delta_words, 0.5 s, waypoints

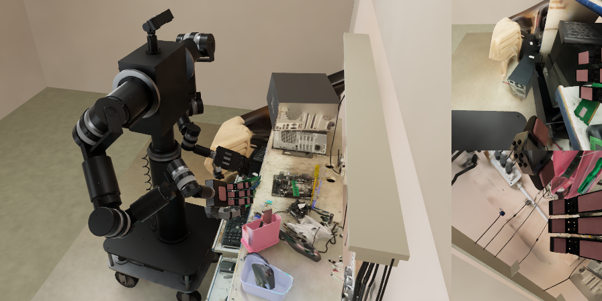R 89 1099 1221, 58 77 -25, 53 -12 84, 43, tips -24 93 159, -32 134 162, -35 156 139, -33 175 112. L 12 1386 1791, 17 91 -39, -74 -14 -66, 97, tips -28 -94 162, 19 -195 197, 8 -220 173, 8 -239 143. Camera 1323, 0 56 83, 100 0 0

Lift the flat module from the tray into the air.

R right 0 tipaway 0 close 1t500500500m500501500r500501501 L right 1 up 18 away 1 tipnear 2 close 1t501499499i501500500m500500500r500500500
